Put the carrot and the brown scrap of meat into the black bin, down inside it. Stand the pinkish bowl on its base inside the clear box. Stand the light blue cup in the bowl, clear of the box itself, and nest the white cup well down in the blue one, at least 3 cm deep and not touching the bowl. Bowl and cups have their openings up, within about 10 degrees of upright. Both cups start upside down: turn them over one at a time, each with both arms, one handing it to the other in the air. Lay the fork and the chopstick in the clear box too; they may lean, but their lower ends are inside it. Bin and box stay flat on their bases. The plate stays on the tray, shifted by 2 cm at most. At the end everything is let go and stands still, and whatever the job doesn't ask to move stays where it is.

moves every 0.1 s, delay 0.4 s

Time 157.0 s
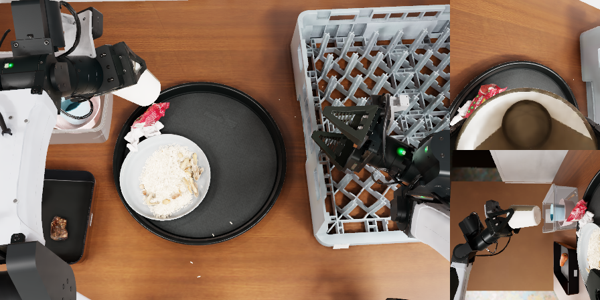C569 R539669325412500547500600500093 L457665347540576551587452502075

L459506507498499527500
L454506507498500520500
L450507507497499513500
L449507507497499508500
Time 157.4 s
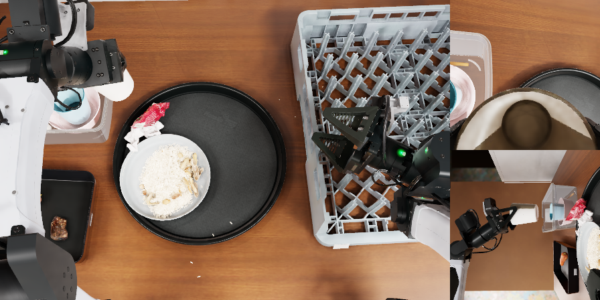C569 R539670324412501547500600499093 L446666351516583553598480502075

L466507505498501505500
L475512504498502504500
L481515503498502503500
L482517505
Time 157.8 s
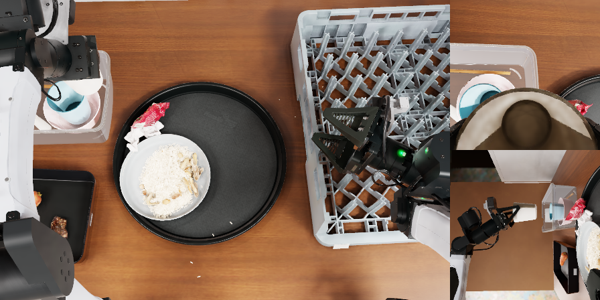C569 R540670324412501547500600499093 L432666354502585553600496503075

L484517504
L491514502
L497515501
L500516500
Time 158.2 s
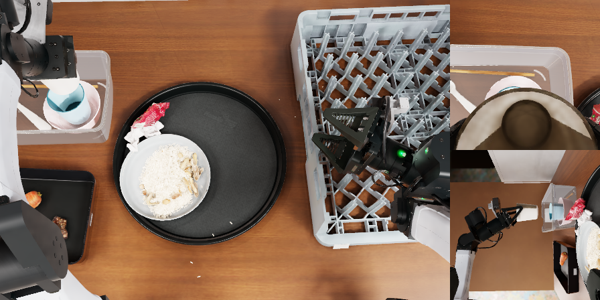C569 R540670324412501547500600498093 L423668355498585552600500504075

L501520499498502499500
L501525496496501498500
L501525495496501498500
L501524495496501499500
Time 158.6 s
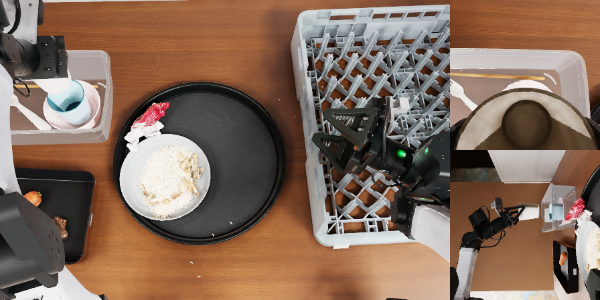C569 R540670324412501547500600499093 L419670356497585553600501504075

L502523495496501499500
L502520495496501499500
L502516495496501499500
L502515495496501499500
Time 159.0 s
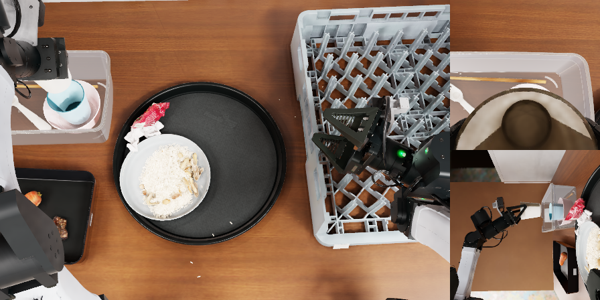C569 R540670324412501547500600499093 L418672358498584554600501503075

L502515495496500498500
L502515495496500498500
L503515495496500498500
L503515495496500499500
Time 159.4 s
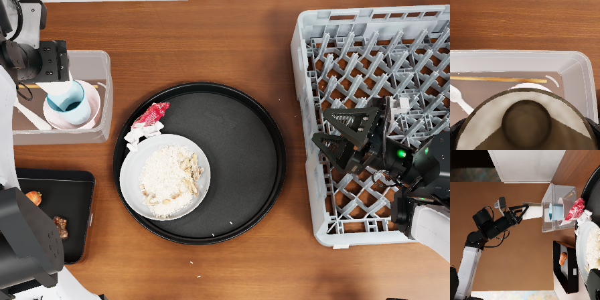C569 R540670324412501547500600499093 L418674358498584554600501503075

L503515495496500499500
L502515495496500499500
L503515495496500499500
L503515495496500499500
L503515495496500499500
L502515495496500499500
L503515495496500499500
L502512496497500499500
L502511496497500499500
L502511497497500499500
L502510497497500499500
L502510497
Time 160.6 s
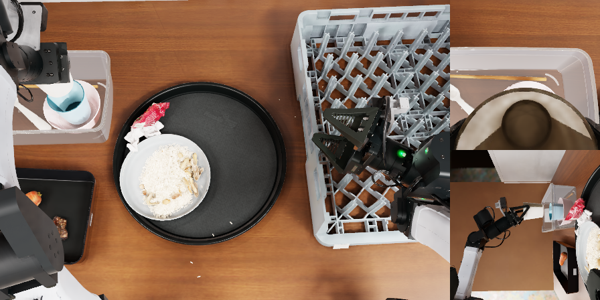C569 R540670324412501547500600499093 L418675357498585553600501503075

L502510497
L502510497
L502510497
L502510497
L502510497
L502508498
L501504499
L501502499
L501502499
L501502499
